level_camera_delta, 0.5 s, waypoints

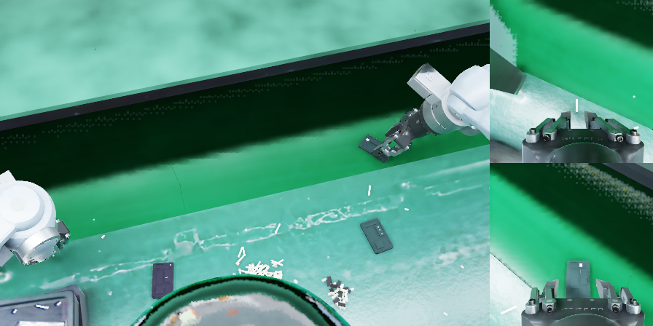R 287 1001 655, -33 91 26, 62 0 79, 56. L -361 996 408, -16 96 21, 78 0 62, 21. Camera 1021, 0 85 52, 100 0 0

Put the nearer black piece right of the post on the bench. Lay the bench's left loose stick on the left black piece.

R499506502500500500499 L493511508499499500498
